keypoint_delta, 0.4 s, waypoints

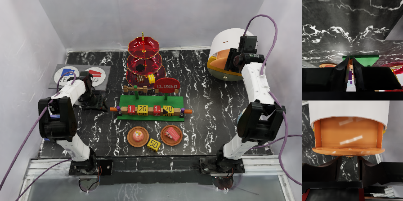R 384 733 608, 22 72 65, 95 -1 -31, 44. L -267 891 475, 9 100 2, 2 -2 100, 5. Camera 940, -2 86 51, 100 2 0

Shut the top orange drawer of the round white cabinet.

R509501530505495502497496505 L500500500500500495500499504
